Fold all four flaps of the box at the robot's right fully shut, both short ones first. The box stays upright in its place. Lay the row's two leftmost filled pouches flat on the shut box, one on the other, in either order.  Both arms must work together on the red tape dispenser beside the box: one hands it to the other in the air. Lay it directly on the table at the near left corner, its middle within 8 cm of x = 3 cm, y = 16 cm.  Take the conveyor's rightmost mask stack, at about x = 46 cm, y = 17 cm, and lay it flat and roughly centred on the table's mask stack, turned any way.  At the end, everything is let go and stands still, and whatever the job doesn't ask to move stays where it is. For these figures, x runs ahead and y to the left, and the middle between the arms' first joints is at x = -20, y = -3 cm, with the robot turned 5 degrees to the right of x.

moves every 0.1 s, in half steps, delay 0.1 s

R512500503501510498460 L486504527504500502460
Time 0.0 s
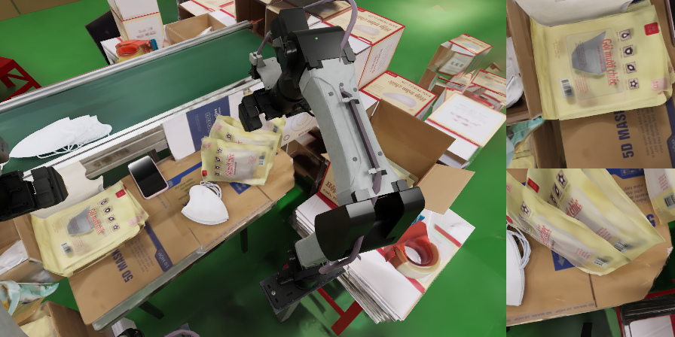C553 R508607368478589541588500547084 L399604308473586544589504546084

R524498506502520496460 L470506552507500503460
R534498508502528495460 L459510573509500504460
R530496507502524496460 L473510551506498501460
R534494507502528496460 L475504550507498499460
R538492508503532497476 L470498559512496503476
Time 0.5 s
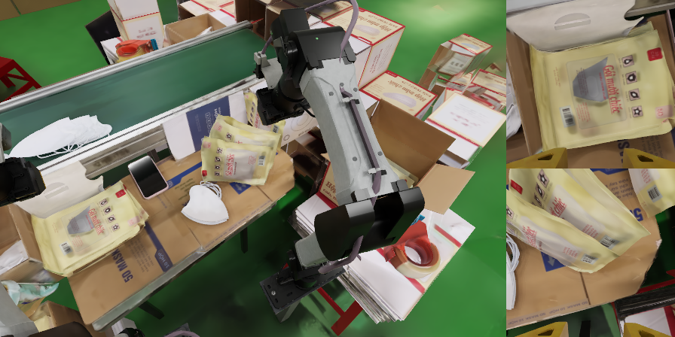C553 R512607370486589543593497537003 L393607319472584547589504545004

R542492508504536495494 L461498577514496504494
R532492506503528497500 L473494556512496503500
R535490505504530495500 L473488556512496503500
R539490506504532495500 L466478566517498505500
R545488507504538495500 L457480582519498506500
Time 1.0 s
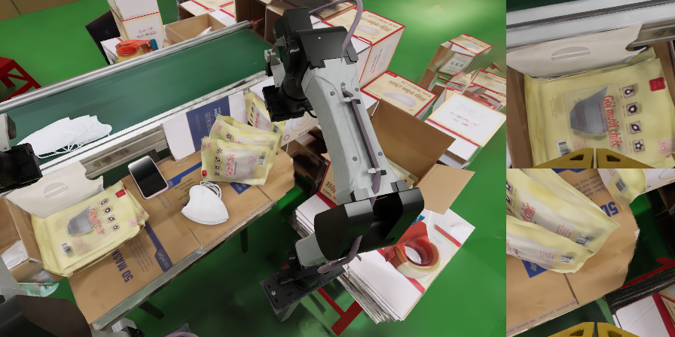C553 R517608371495589545597494523000 L386610330471582550589503546000

R537488505503530497500 L472484558514498504500
R536486507504530495500 L474482558514498504500
R537484510506532496500 L469474569517498505500
R543482512507536494500 L458476584521498507500
R535480511508530497500 L471484559514498504500
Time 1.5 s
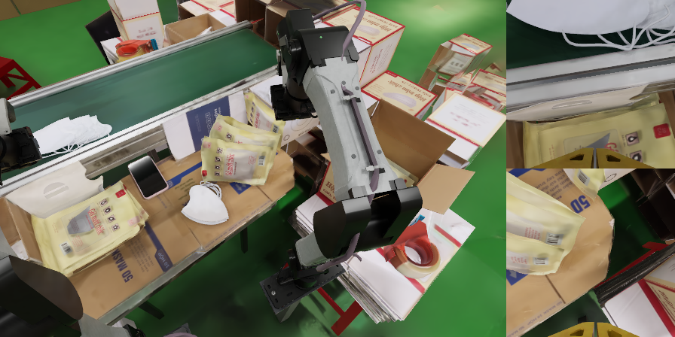C553 R523609372507590544599490505000 L378613344469578555589503546000

R536476512509530495500 L473484560514498504500
R539474511511532496500 L469474569517498505500
R545474511511536494500 L460474585521498507500
R535476509511530496500 L473482560515498505500
R543476512510536493500 L487482534510498502500
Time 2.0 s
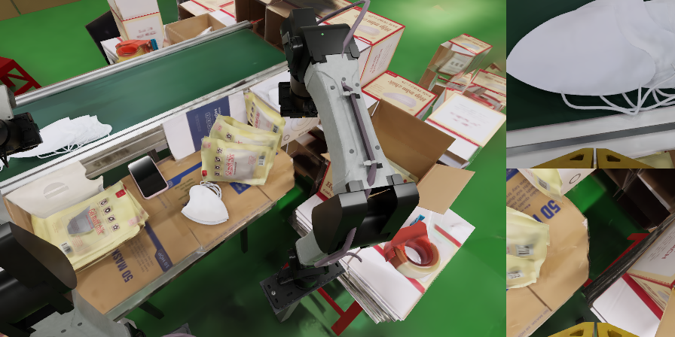C553 R529608373516589543599487491000 L372615355467574558588502547000

R553474515510544493500 L497472516510498502500
R563472517510552491500 L498464514512498503500
R567472517513554490500 L498468514510498502500
R568472515514556489500 L498470514509500504500
R569470513515556487500 L500476511507500503500
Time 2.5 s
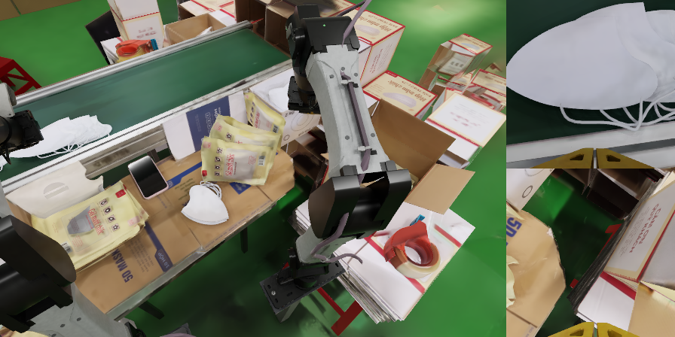C553 R538608375531588537592482466000 L371613357466573560588502548000

R564470513514554489500 L501492507
R558472513516550489500 L500496504
R552472512516542489500 L499496502
R538474508512530492500 L499498502
R532474506512526492500
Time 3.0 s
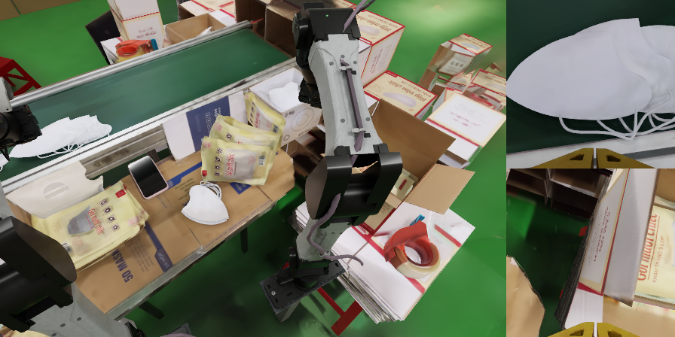C553 R547607377545585529579477443000 L372611357466571561588501548000

R531474505511524494500
R531476505511524494500
R532476508512524492500
R530476507510524491500
R531476505510524493500
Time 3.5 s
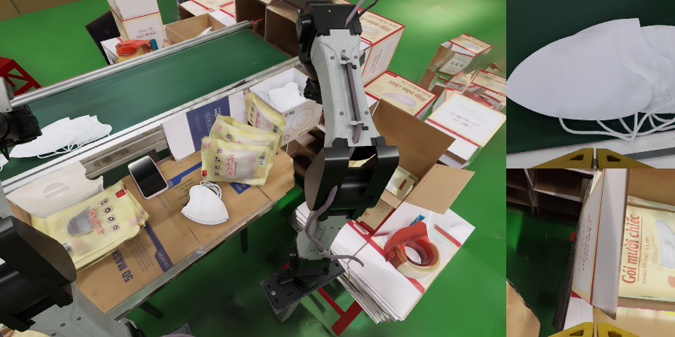C553 R551606377550583524572476435000 L371611357466572561588501548000

R524478504511518494500
R518478504511514494500
R513478501509510495500
R512480503509508495500
R512480503509506495500
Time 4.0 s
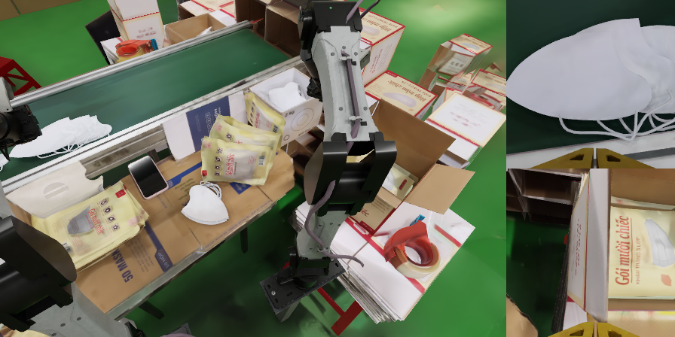C553 R552606378552583522568476431000 L371611357466572561588501548000

R512480503509506495500
R509482504508506497500
R505488502505504498500
R504496502
hold
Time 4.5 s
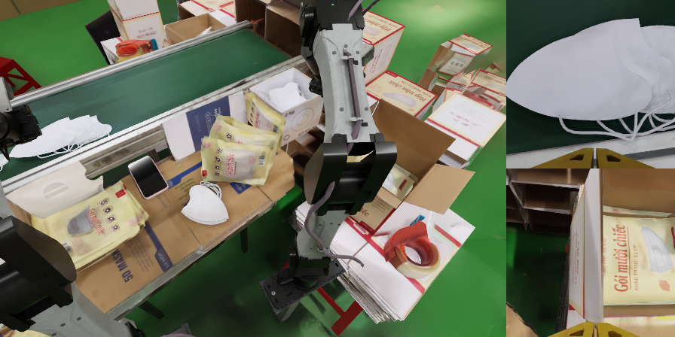C553 R554603378554581524566477428000 L371611357466572561588501548000

hold
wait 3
R505522518494500504500 L518520513504502502500
R510544537488502508500 L535540524507504503500
R511564553482502512500 L557570523503504499500
R502552545486500511500 L548552501
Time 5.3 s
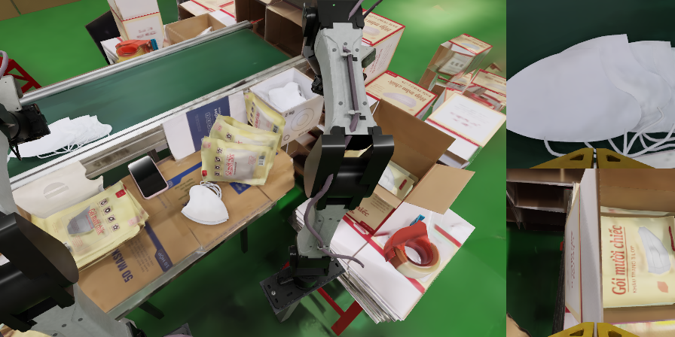C553 R557610383554583515563472428000 L377620365468569565590501543000

R501552538487498514500 L543534497502498501500
R503550537491498516500 L541526501509496504500
R510562542487500518500 L552540506509498504500
R503550532489498515500 L543536497
R509554510487498518500 L537544497502496501500
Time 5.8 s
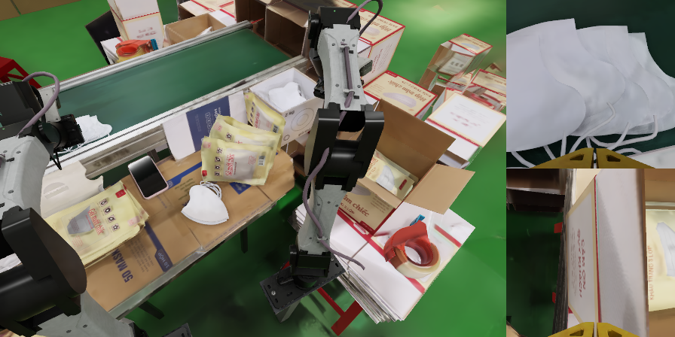C553 R560621389549587505563469428000 L385627370469565570592500540000

R517552492488500521500 L533544504505496504500
R521552483488500521500 L535544500504496502500
R524552465484498521500 L528542497
R527540453486496522500 L512538497500494500500
R534538443494496524500 L502542501498492499500
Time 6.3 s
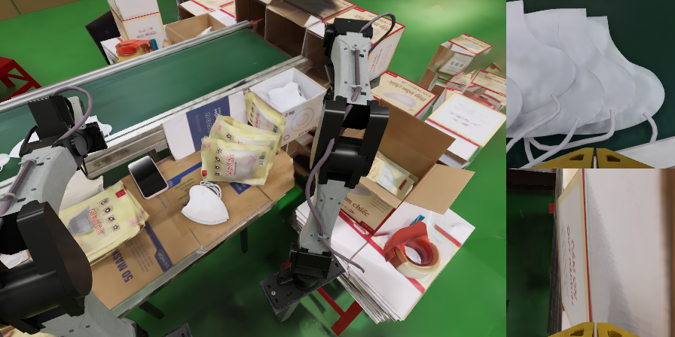C553 R568629385541591496562469428000 L390633375468559574592501539000

R533534440504494521500 L499558502494494499500
R523532444514490524500 L498560510490494498500
R513534451519488526500 L497558516489494495500
R502540461524486530500 L495542526491494496500
R493544471528486536500 L491516535496494498500
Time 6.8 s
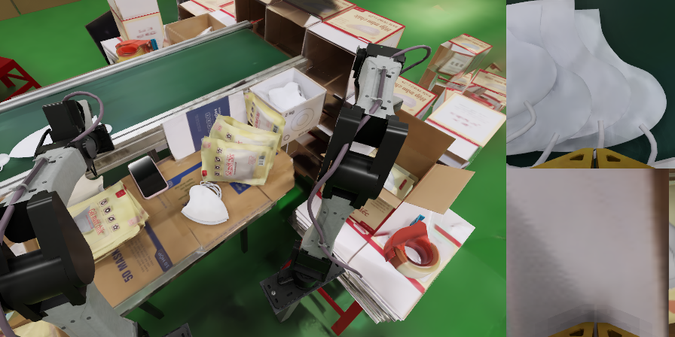C553 R578637375531595504562483424000 L391639380468560573592501540000

R481532483522486529500 L489514543496494498500
R473516492513486521500 L487512549496494498500
R474476495515486515500 L484510550497494501500
R483444490521488516500 L481508548497494501500
R488438488520490513500 L484508532498494499500
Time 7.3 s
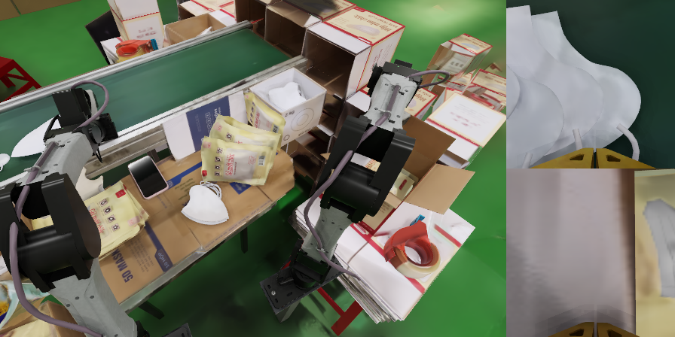C553 R580638371519598512564497423000 L388640393467560573592501540000

R506440481528492510500 L484510526498492499500
R519452467533490510500 L482508525500490500500
R531460450536492512500 L480510530499490502500
R528468447536488512500 L477512531499490502500
R523480449536484514500 L475510531499488502500
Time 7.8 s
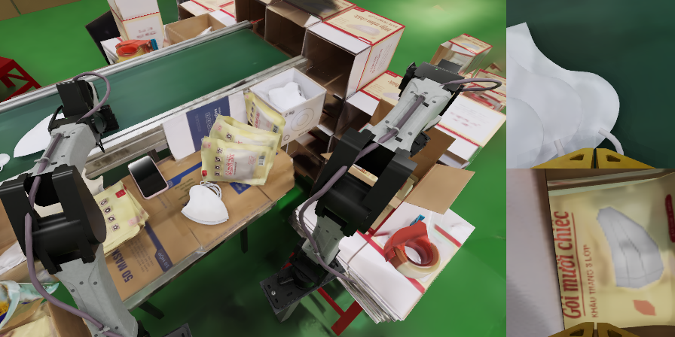C553 R589630361517595526560511421000 L386640400465558574591501542000

R521484452535482515500 L476510529502488501500
R503490479527480512500 L482512516500490500500
R502486481530480511500 L482510516500490500500
R508484473532482512500 L479510522499488502500
R523480458536486514500 L476512529499488502500
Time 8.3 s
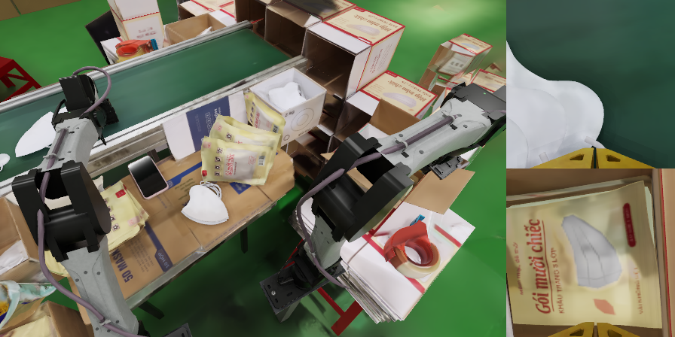C553 R597628349511591539558526423000 L383640406462555574589501545000

R513482482529484509500 L481514518497488501500
R520478489532482508500 L495502491498492499500
R528474482534484508500 L506488468498492499500
R543470467537488510500 L514478454496494498500
R528476486531486503500 L513480456496494498500
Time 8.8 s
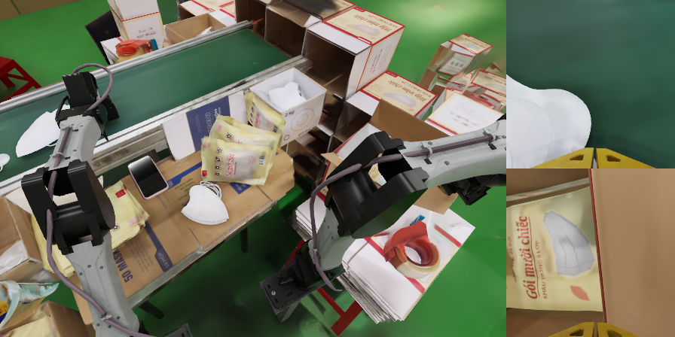C553 R606626337502586551553542426000 L382640407460555573588501547000

R530476487534486502500 L514468454
R533476480537488505500 L514456449
R550478465539490506500 L517444442500496500500
R550508472539490506500 L501440435502506501540
R542530484540490504500 L485442425501514503540
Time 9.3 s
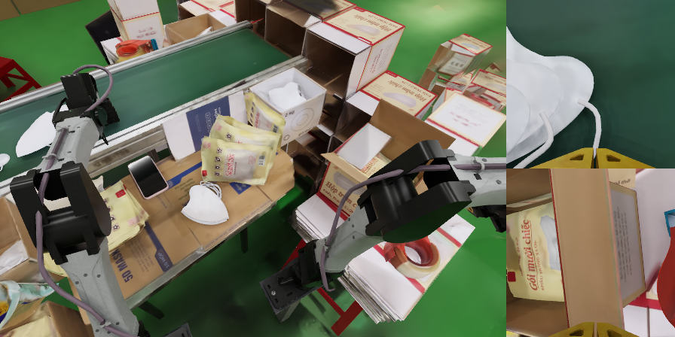C553 R615628327493578562548558433000 L385635400461556573589501546028

R532540492538490504500 L476452426499520502540
R514548508534492502500 L451460423499526502540
R498554523530494502500 L445468423497534501540
R489548530525494502500 L458478431497534501527
R475538541523496503500 L462478433497540501511
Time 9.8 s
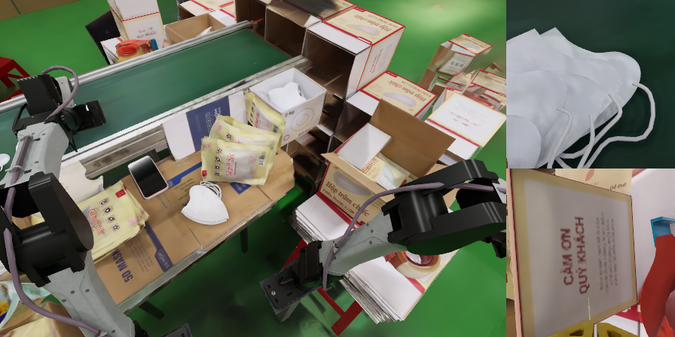C553 R617640325488570570546566441000 L374631388472557577594500534092

R466530553519498502500 L467476433497544501500
R461516553516498503500 L472468439501540503500
R461472553513500499500 L462450444508542506500
R467442549513500495500 L461448445508544506500
R472438542514502493500 L466458454508542506500
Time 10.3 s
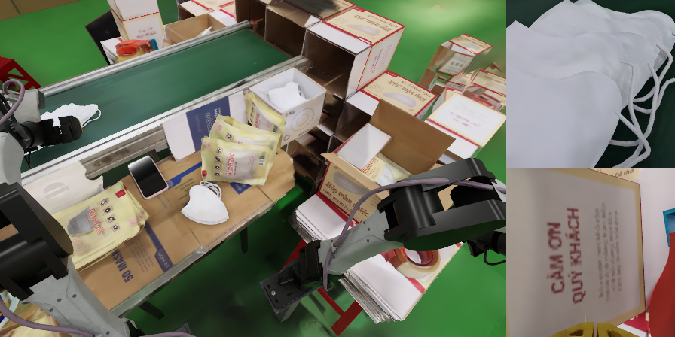C553 R612644330486570570546567442000 L365628377489560579599498515093

R469438545511500494500 L458478453505542504500
R466436551507500494500 L457496448502544501500
R466440551507498494500 L459498455503540503500
R457440557495498487500 L473492473508530506500
R452444564484496482500 L493490490510520507500
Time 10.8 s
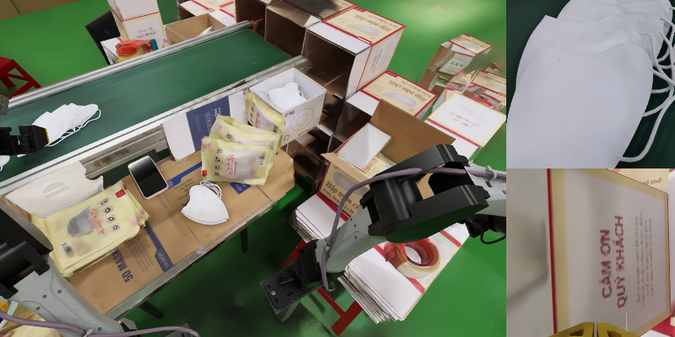C553 R608636336489572569549564441000 L355625368505560580600497496093

R458456551487498485500 L508492497507514503500
R452476549482500487500 L508496497504508502500
R451496551473500488500 L506498496503506499500
R439516558465496489500 L504498495
R435528557465498489500 L503500497
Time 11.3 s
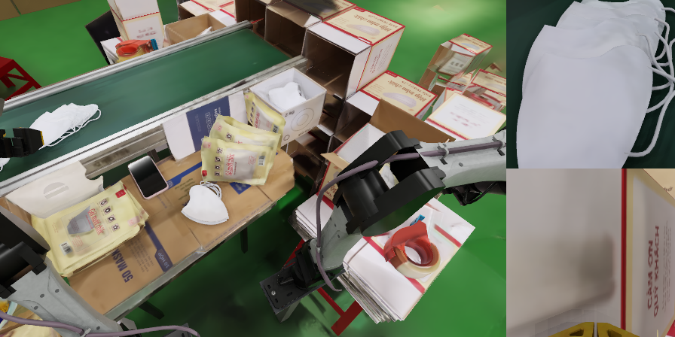C553 R601630349496584555561545435000 L356624368508557581599500490093

R448540538469502491500
R458546525473504492500
R468546514477504492500 L497502497
R468546512482504492500 L497502497
R473530506489502495500 L496500498
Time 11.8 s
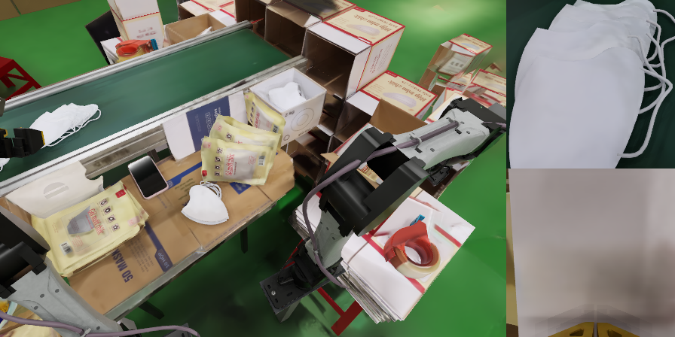C553 R594639356503593538565527429000 L356624368510557581599499489093

R478514499 L496500498
R485488500 L496500498
R483478503499498497500 L496502498
R484468506 L496502498
R487468510
